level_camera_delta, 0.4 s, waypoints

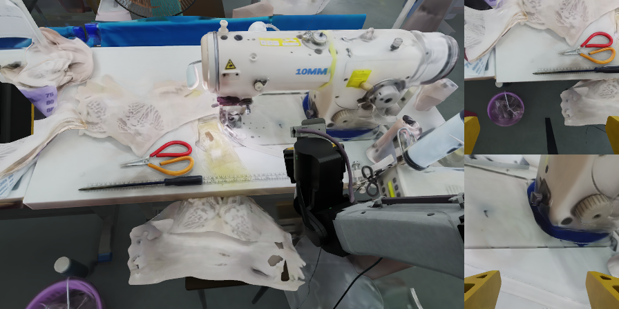R 201 473 336, 29 39 87, 91 -38 -14, 62. L -285 246 200, -2 87 49, 100 -1 6, 94. Camera 554, 4 83 56, 100 -4 0

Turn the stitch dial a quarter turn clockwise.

R552484530486471397501 L500500500500500500501
